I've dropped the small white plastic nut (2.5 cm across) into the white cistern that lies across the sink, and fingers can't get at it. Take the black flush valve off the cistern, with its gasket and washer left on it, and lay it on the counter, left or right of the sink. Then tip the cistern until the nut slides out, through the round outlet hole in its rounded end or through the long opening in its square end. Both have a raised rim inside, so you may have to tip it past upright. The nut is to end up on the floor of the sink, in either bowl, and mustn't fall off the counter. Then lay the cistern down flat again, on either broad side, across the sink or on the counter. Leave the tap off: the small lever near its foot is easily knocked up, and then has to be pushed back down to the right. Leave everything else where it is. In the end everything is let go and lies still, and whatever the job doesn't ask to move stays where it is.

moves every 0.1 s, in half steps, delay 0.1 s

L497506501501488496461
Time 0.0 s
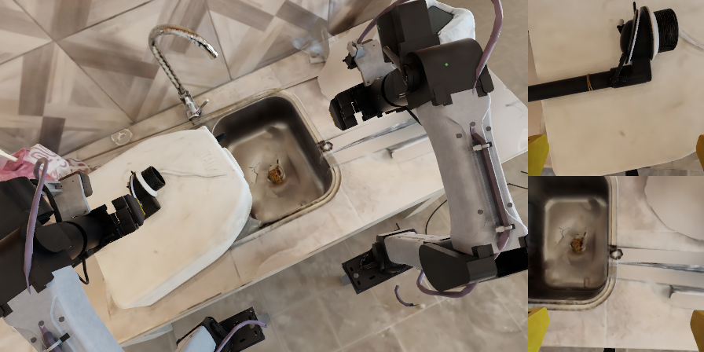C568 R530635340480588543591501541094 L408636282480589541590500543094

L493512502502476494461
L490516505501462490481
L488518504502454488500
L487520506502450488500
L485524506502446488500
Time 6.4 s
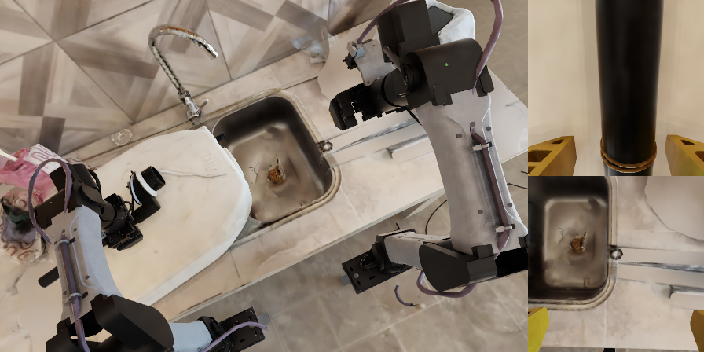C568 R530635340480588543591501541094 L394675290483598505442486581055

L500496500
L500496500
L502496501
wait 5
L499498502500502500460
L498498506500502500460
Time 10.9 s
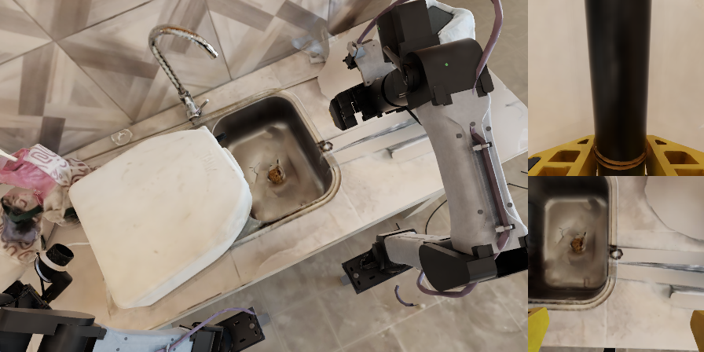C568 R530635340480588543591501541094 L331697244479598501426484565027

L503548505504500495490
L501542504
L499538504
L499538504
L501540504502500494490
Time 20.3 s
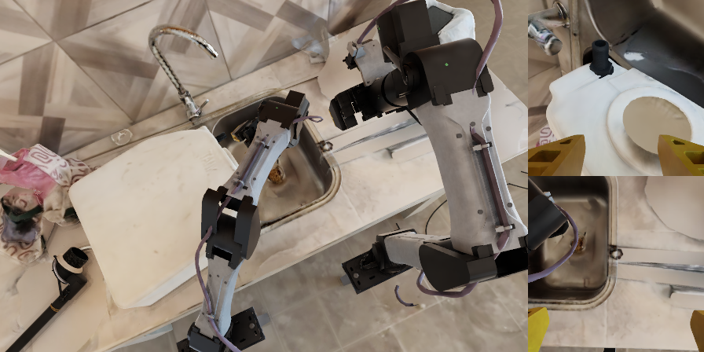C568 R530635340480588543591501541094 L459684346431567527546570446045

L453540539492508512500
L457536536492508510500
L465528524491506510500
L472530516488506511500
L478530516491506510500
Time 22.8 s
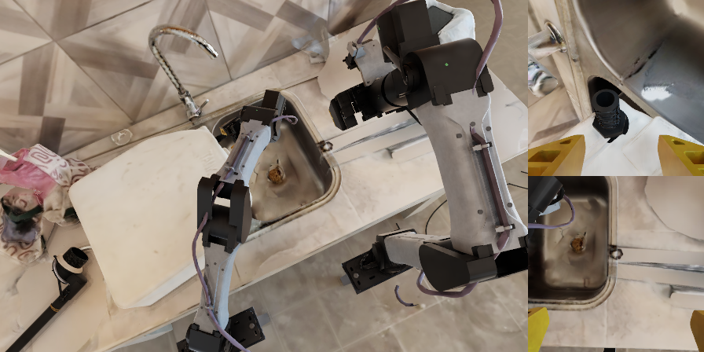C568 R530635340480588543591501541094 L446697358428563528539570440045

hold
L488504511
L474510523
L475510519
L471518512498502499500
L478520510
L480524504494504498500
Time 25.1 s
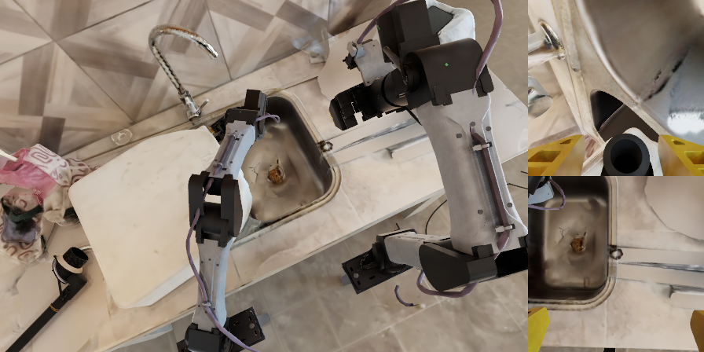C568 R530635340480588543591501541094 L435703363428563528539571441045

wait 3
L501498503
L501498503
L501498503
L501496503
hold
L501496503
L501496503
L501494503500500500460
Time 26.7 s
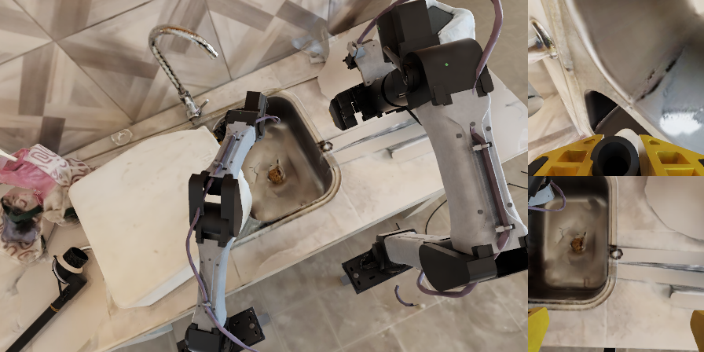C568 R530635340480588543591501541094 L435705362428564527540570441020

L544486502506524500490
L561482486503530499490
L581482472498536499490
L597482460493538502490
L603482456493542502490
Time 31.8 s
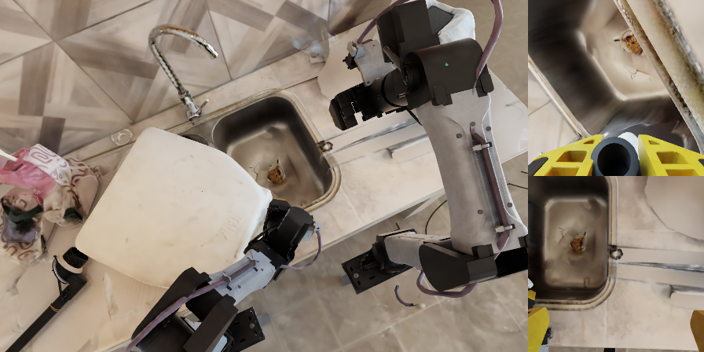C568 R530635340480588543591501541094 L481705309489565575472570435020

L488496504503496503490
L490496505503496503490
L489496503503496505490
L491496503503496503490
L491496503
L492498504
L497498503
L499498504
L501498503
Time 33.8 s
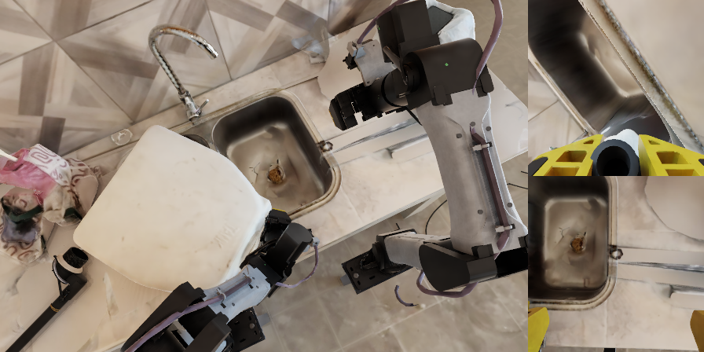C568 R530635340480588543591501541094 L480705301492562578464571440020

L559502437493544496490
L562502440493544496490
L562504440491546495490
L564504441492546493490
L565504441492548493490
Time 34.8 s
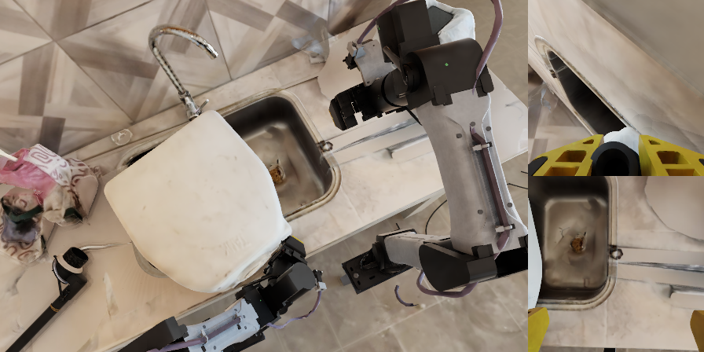C568 R530635340480588543591501541094 L492704284519561577442570458021

L570504441488554492490
L575504438485556489490
L576504434483558488490
L577504433482560486490
L576504430482562486490
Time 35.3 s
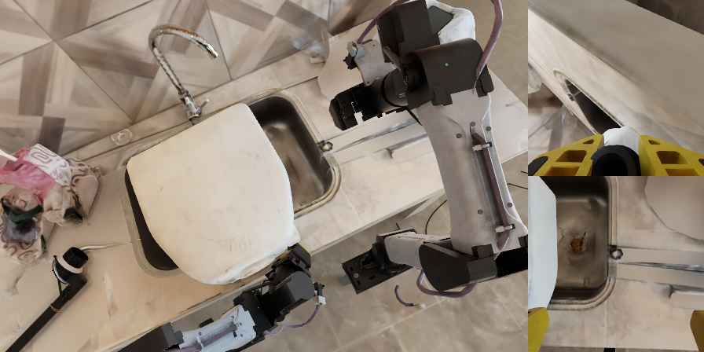C568 R530635340480588543591501541094 L496704280530562573432568471020

L574504428480562485490
L571506424480564485490
L563506422480564485490
L559506423479562487490
L554506425479558487490
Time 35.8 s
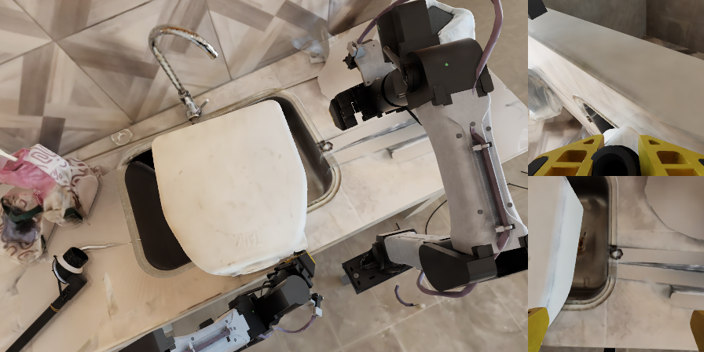C568 R530635340480588543591501541094 L500704275543562566428567484020

L551506428477554486490
L545506428477552486490
L542506430477550486490
L541504433479546487490
L540502437480542485490
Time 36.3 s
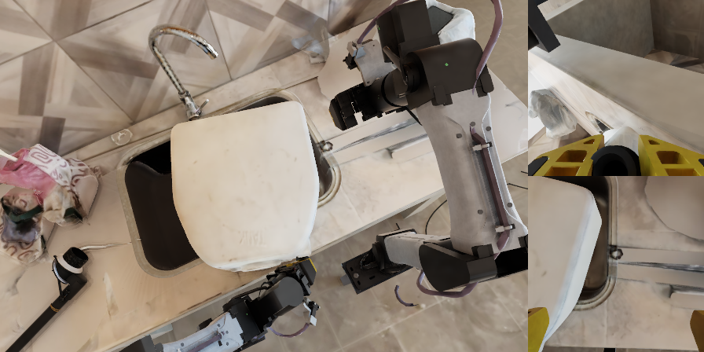C568 R530635340480588543591501541094 L501704271551563559426566493020

L538502441480538485490
L537502445480536485490
L538502447479534487490
L538502447479534487490
L540502448480534485490
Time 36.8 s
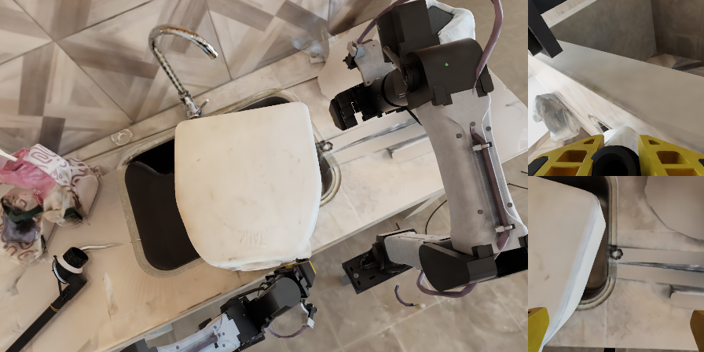C568 R530635340480588543591501541094 L501704271552563558425566495020

L540502448480532485490
L540502448480532485490
L540504450479532487490
L540504450479532487490
L540502450479532487490
L540504450479532487490
L540502450479532487490
L539504452479530487490
L539502452479530487490
L539502452479530487490
L539502452481530487490
L538502454481530487490
L538504454481530487490
L538502454481530487490
L536502453481528487490
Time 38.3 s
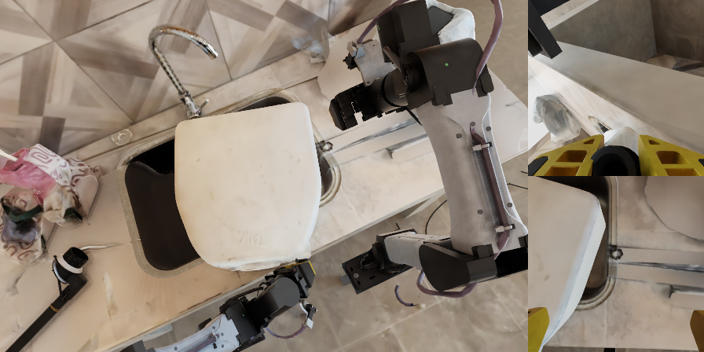C568 R530635340480588543591501541094 L501704270553563557425566496020

L536504453481528487490
L538502454481528487490
L536504453481528487490
L536502453481528487490
L536502453481528487490
L536502453481528487490
L536502455481528487490
L500500500500500500490
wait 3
R500500500500500500460 L503500499500502500517
R500500500500500500460 L503500499500502500517
R500500500500500500476 L500500500498498499513
R500500500500500500495 L480500521497476497500
L479500525494470494500
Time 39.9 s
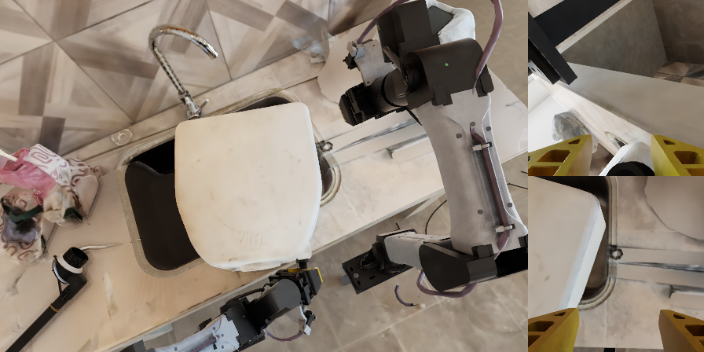C568 R530635340480588543591501541051 L504704267559564550424564508036

L479498525494470494500
L479498525494470494500
L482498522496474494500
L486498518497478495500
L489498515497482495500
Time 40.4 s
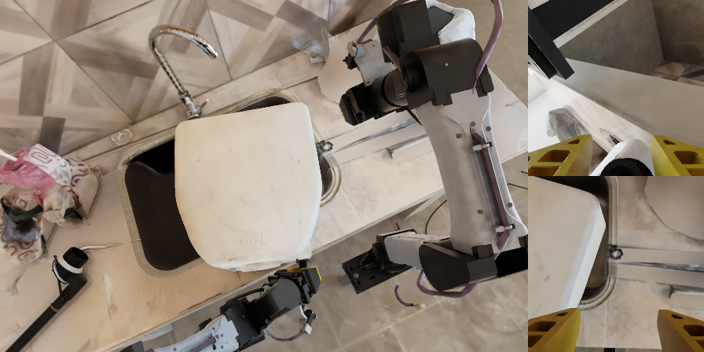C568 R530635340480588543591501541050 L503704268557564552424565503036

R499500497501492496500 L496498492499488497500
R495502496503484490500 L503496472499494497500
R494502494506474487500 L510480457
R494504494508468484500 L515466454
R490504491506466483500 L521438475500496494500
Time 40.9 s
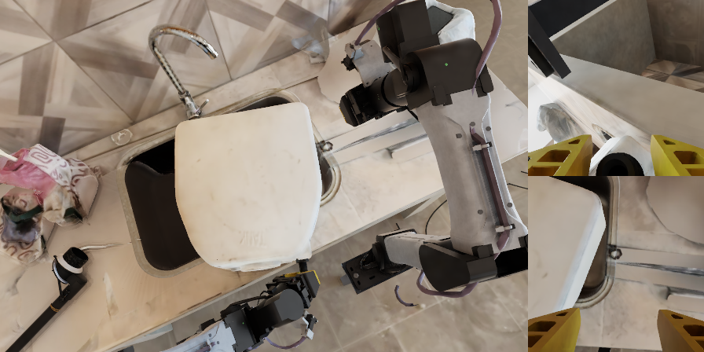C568 R530635340480588543589498546050 L501704264553565554423564497036

R490504491506468483500 L528414497501492492500
R492504491506472483500 L527414507501494490500
R495506490506472483500 L522414511493490489500
R495506490506472483500 L511416516484486491500
R497506491505474485500 L511418518480484489500
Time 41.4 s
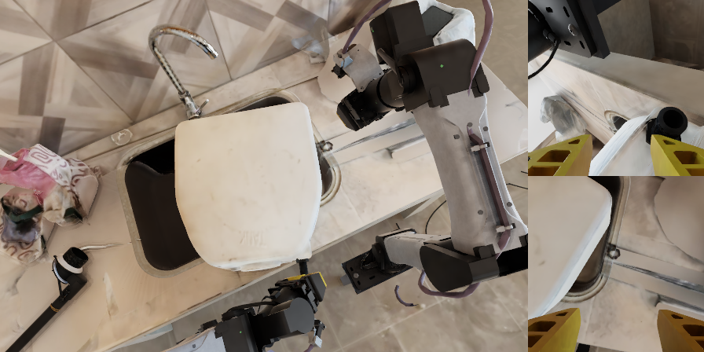C568 R528635340479588543579490561050 L504690263550567555424564491036

R496506488505472485500 L513416519477482486500
R496508488506472483500 L511418516473482485500
R496508488505474485500 L512430514473484487500
R496506486506474483500 L514430515471484486500
R496504488506472483500 L511430516468484488500
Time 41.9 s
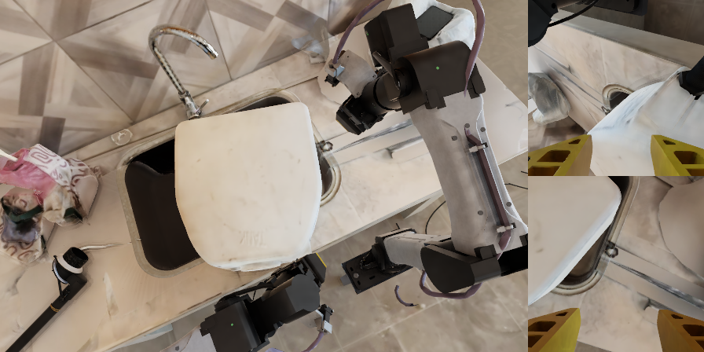C568 R527636339479588542568483571050 L503672269544572554430565470036

R497504489505474485500 L512434514473484487500
R497506489506472483500 L506434519473480485500
R496506486506470483500 L494440523471476486500
R496506486505474485500 L497454522477482488500
R496506486506474483500 L487466527482478486500
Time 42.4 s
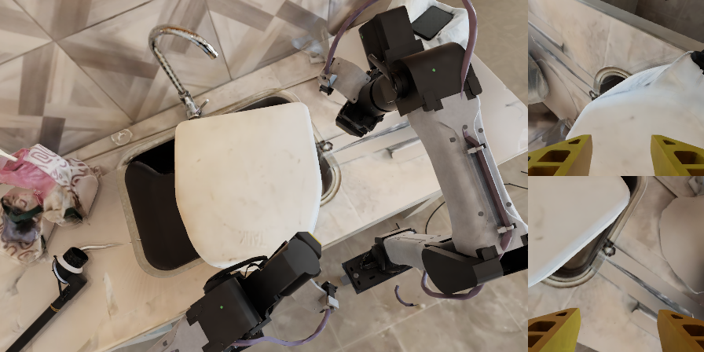C568 R526636338479588542555475580050 L500658275538578549441561447036

R496508486506470483500 L470478532483474488500
R498508487503474484500 L472486529486478491500
R497506489505474485500 L469486532486476491500
R496506488506472483500 L461488536486474491500
R497506489505476485500 L469490532488478492500
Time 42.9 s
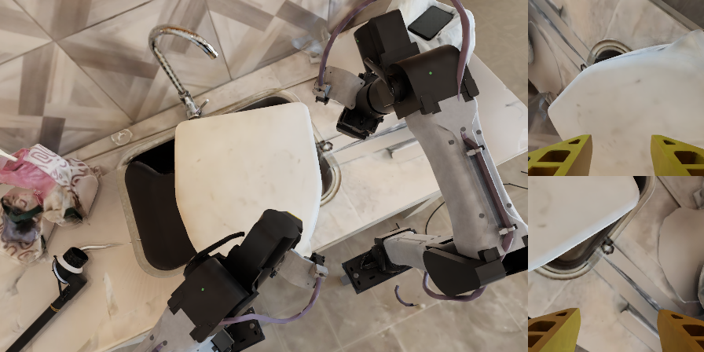C568 R525636337480589541541469586050 L491653282531580551458559431036

R497506489506474483500 L463488528490476491500
R498506487506472483500 L455488527489472490500
R498506487505474485500 L463490524490476491500
R496508486505474485500 L460488525491476489500
R493508483504470482500 L452490524489472488500
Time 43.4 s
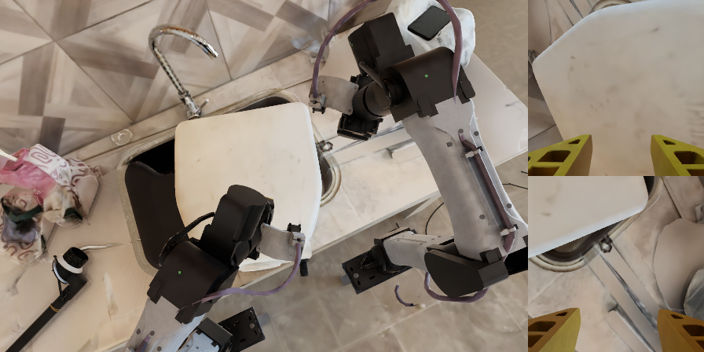C568 R524637336480589541526464590050 L479650289522582553477557421036

R492508485503474484500 L460490520490478491500
R490510478503472484500 L458490520491476489500
R484512472503470484500 L449488519490472486500
R488512473502474486500 L461492517491478489500
R479514462501468485500 L458490512492476487500
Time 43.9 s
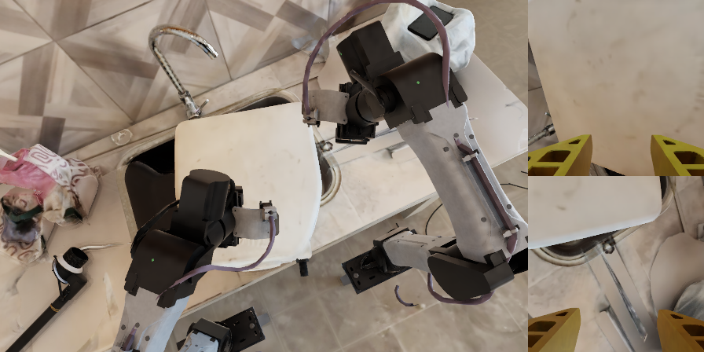C568 R520638333480589540508461592050 L466647294513583554500554416036

R468520450501462484500 L449490508492472485500
R473518455501468485500 L460490508494478487500
R472520451501468484500 L457488509494476485500
R468522443502464482500 L449490508492472485500
R476520452501470485500 L461492508496478488500
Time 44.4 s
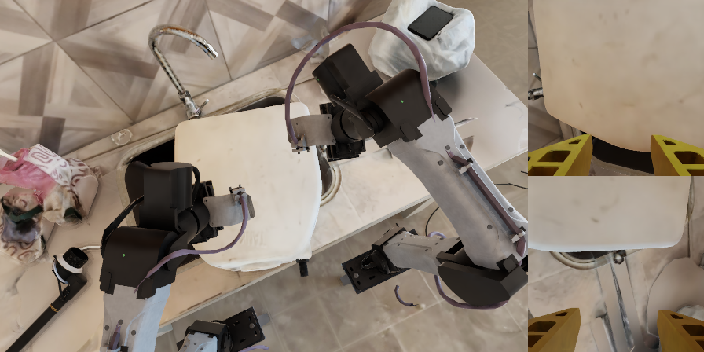C568 R513640324478591535485461591050 L453645295505585553522551416036

R481520449502468486500 L468492506497476484500
R481522441503464484500 L465494503495470482500
R477526427504456480500 L454494504497462478500
R477526427504454480500 L454494504497460476500
R485526430506454481500 L458496501498460474500
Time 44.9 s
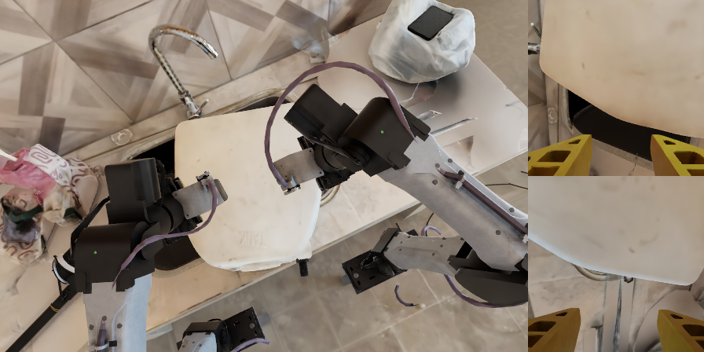C568 R506644311477593529459463583050 L441642295498585552546547424036

R491526432508454482500 L460494501498458474500
R497524432510454482500 L458494501498458474500
R499524432512454483500 L457494503498458474500
R504524436513454481500 L457496496500458475500
R509524440513454481500 L459496495502458473500
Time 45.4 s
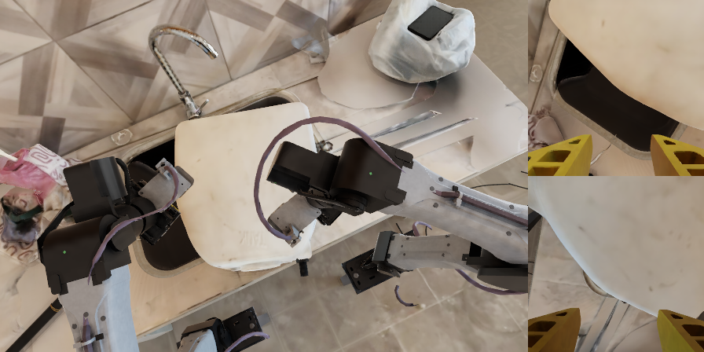C568 R502649295477594525430466563050 L429641293492587549573539444036

R512522445514454483500 L459494491502458473500
R514522446515454486500 L459494491502458473500
R519522449517454487500 L459496491504458474500
R520522452517454487500 L458496493504456474500
R523522455519454487500 L459494491504456474500
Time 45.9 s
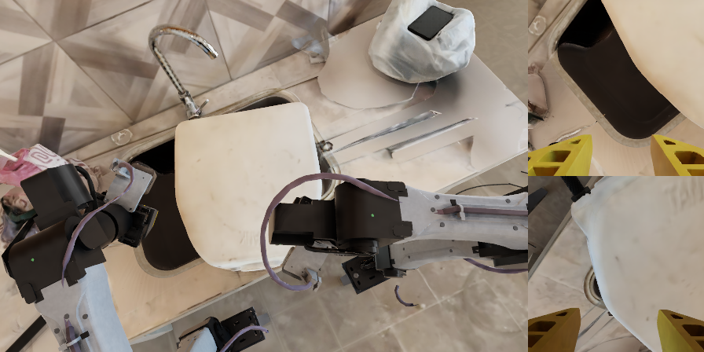C568 R503653281477594523411470535050 L418639289487587547592529473036

R523522457518454489500 L459494491504456474500
R518540459518458491500 L464496488506460477500
R512558462515462492500 L468496488507464479500
R506560470513470494500 L478498491506472481500
R499566477509480497500 L480498491506476483500
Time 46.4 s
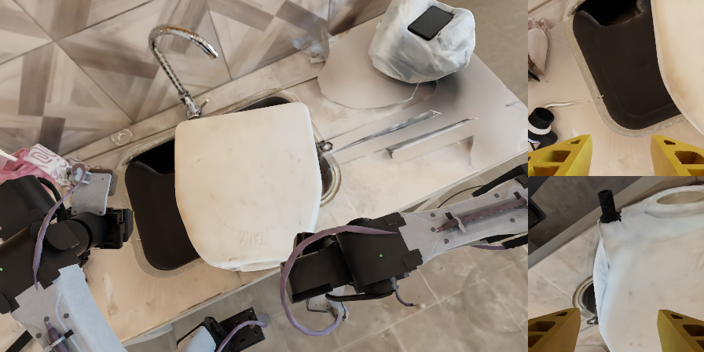C568 R506661270476594523404474505050 L408637284482588544598518504036

R494572479508484501500 L480500491506476483500
R494580479507486498500 L478498491506474483500
R499556489507492498500 L488500498507484485500
R499558491507494498500 L486500498507482485500
R493562489506494500500 L484500497507482485500
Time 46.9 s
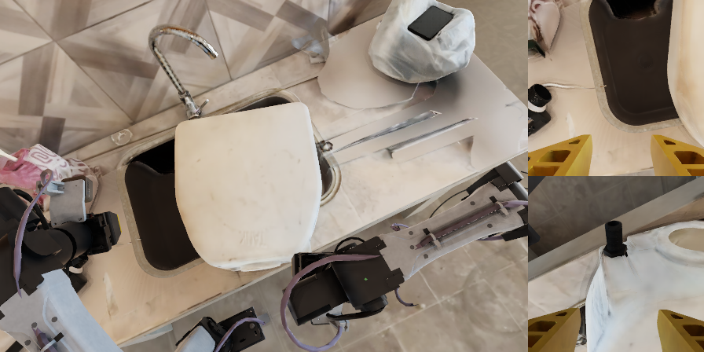C568 R504674265473594522404474494050 L403637280480588542597511523036

R497568491506492496500 L482498496504482487500
R500560494506494496500 L486500498504484487500
R503540497506494496500 L492502504504492489500
R501534503506496496500 L494502504505494491500
R498532506505496497500 L496502505505496491500
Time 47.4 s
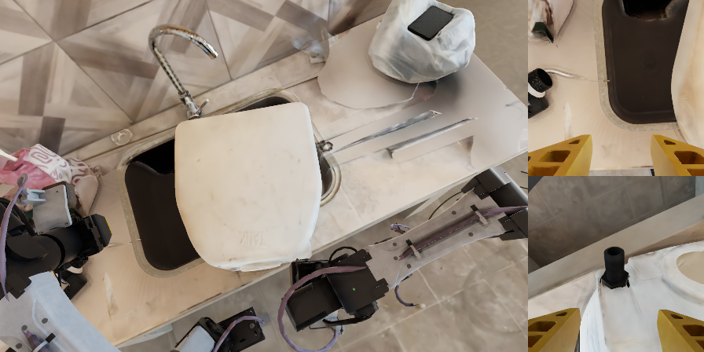C568 R503684263472594521404473492050 L399636278478589541593506536036

R499534508505496497500 L494500504505496491500
R503532511506496496500 L496500505504496493500
R501528511506496496500 L498502508502498492500
R500526513506498496500 L498504508502498492500
R500526513506498496500 L496502505502498492500
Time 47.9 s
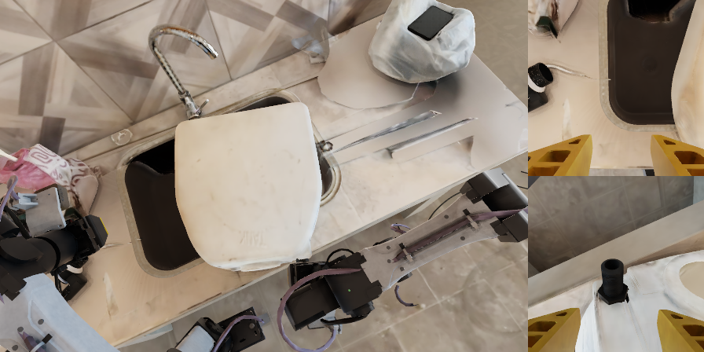C568 R501689263471593521404472490050 L398635277478589541591504542036

R502526513506498496500 L496502505502498492500
R503522511506498496500 L498502508504500495500
R505516510506498496500 L501504511504502495500
R506512508504498495500 L503504509504504495500
R506510508 L503504509502506494500
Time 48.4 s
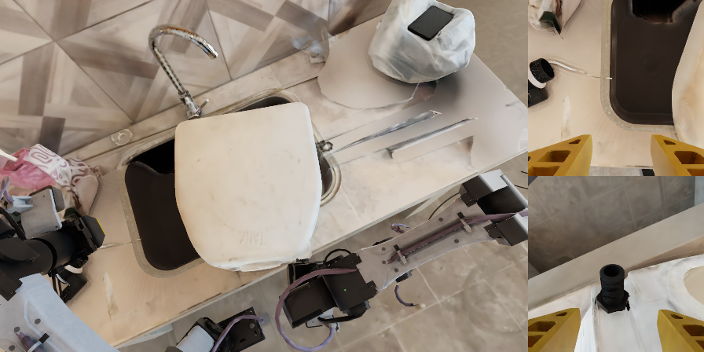C568 R501691263471593521404473490050 L397635276477589540589502545036

R506510508 L503504511501506496500
R506512508 L501504509501506496500
R504510506 L502502507
R503506505 L503500505
R499502502
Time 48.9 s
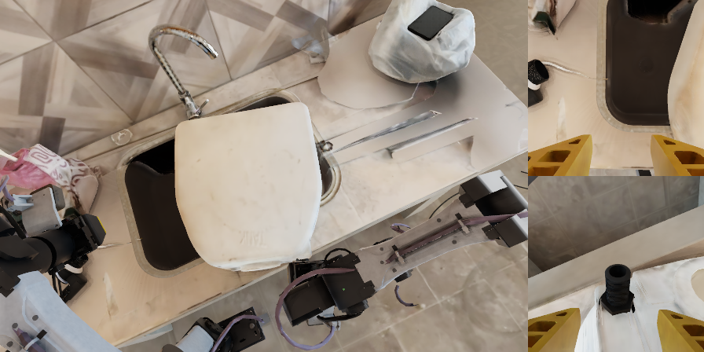C568 R501693264473594522404475489050 L397636277480589541590500544036

hold
hold
hold
hold
R487514500499500504500
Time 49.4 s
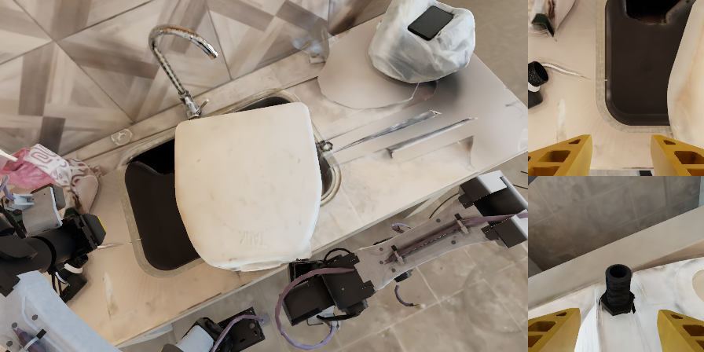C568 R501693264473594522404475488050 L397636277480589542590500543036

R477530501498498508500
R486528504
R497530510
R496528507
R496530507
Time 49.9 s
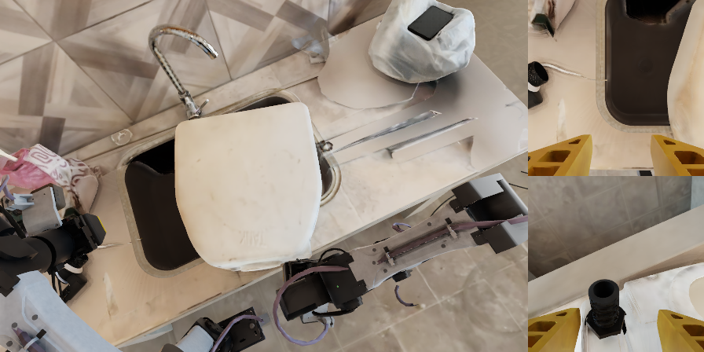C568 R498698265469593521405471489050 L397636277480589542590500543036

R501522504
R503518503501500496500
R505516504
R505516504499500496500
R506516506
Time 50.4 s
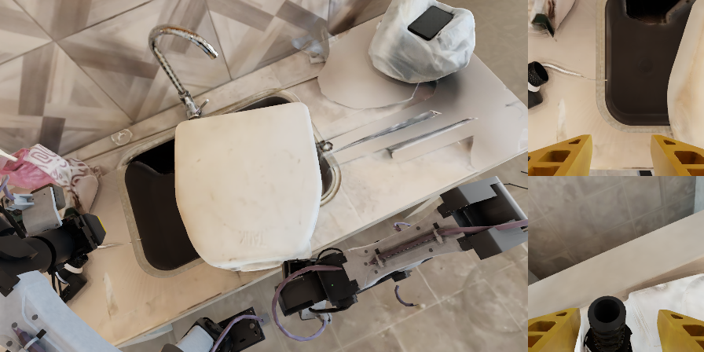C568 R497702266470593522405472489050 L397636277480589542590500543036

R505516504499500496500
R508518502500500494500
R504512499
R503506499
hold
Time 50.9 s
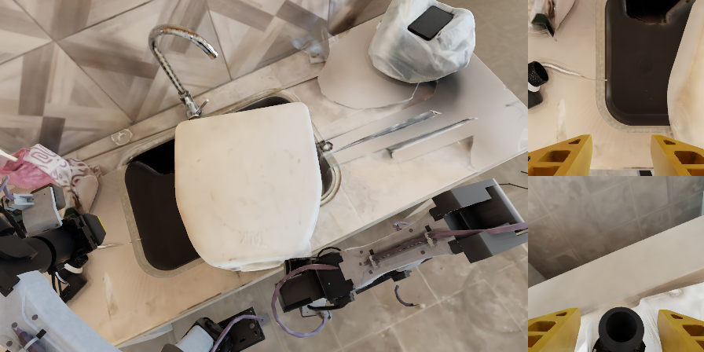C568 R498705268473593524404475489050 L397636277480589542590500543036

hold
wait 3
R499500496498500499460
R497500495500500500460
R497500495500500500470
R503500497499500497480
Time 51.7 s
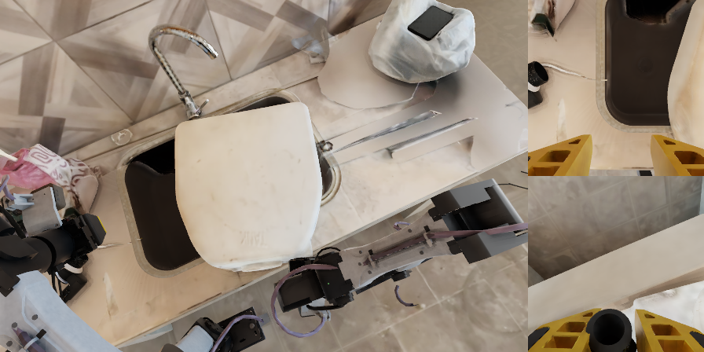C568 R498705267472593523404474489020 L397636277480589542590500543036

R509498499500504494480
R516496497500506487480
R513492494500510487490
R511488493500516487490
R510488489498524493490
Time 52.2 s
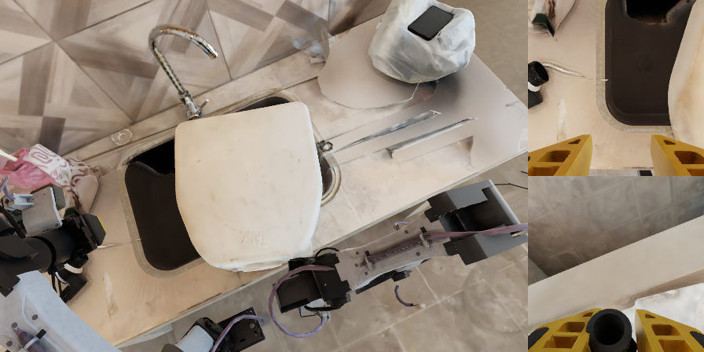C568 R498705268475594525403478488020 L397636277480589541590500543036

R512488483495532496490
R512490477494540500490
R513490475491546501490
R506490475492550506490
R502490475491550508490
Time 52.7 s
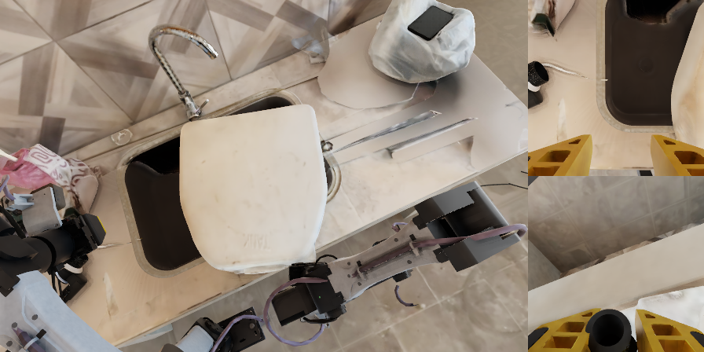C568 R500705265482594529402483493021 L397636277480589541590500543036

R494490473492552510490
R492490474492552512490
R487490477493552515490
R483492480493550515490
R484492484496544513490
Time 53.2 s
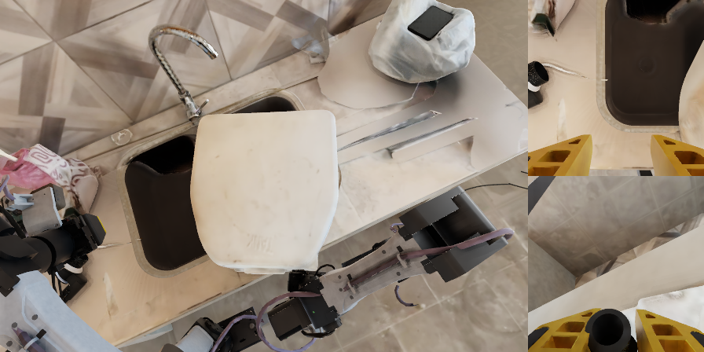C568 R499705261485594530402482507021 L397636277480589541590500543036

R484492491496542513490
R481494494497542516490
R483494494497540516490
R482494496498540514490
R482496496498538512490
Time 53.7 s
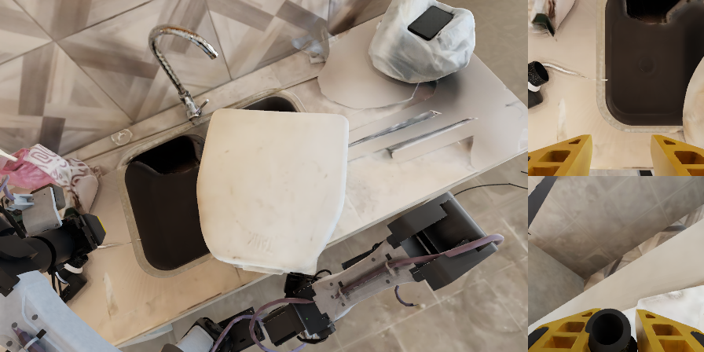C568 R498706259486594531403480516021 L397636277480589541590500543036

R482494496498536512490
R487494500498532512490
R491494501498528512490
R491494501498528512490
R493494502499528510490
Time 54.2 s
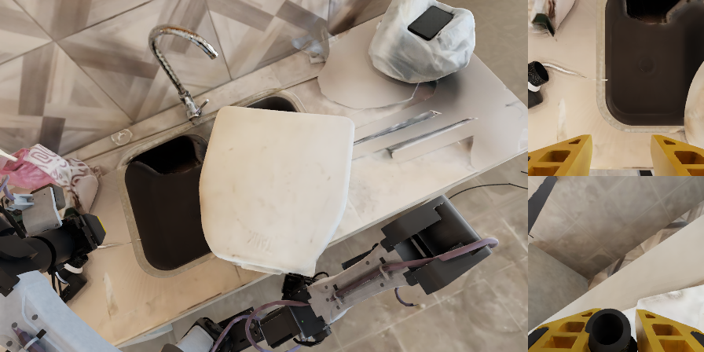C568 R497706259487594532404480520021 L397636277480589541590500543036

R493494502499528510490
R491494501498526512490
R491494501498524512490
R495496503499520508490
R497496503500516506490
